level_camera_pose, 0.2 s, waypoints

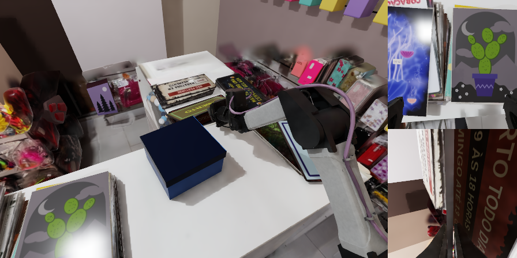R 69 509 647, -47 41 78, 21 91 -36, 4. L -383 257 63, -16 89 42, 93 -1 37, 90. Camera 568, 0 69 72, 100 0 0
R517627412453541578521591464004 L404564266484589542593499537090

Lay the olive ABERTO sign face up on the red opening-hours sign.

R519626413454537580518593467000
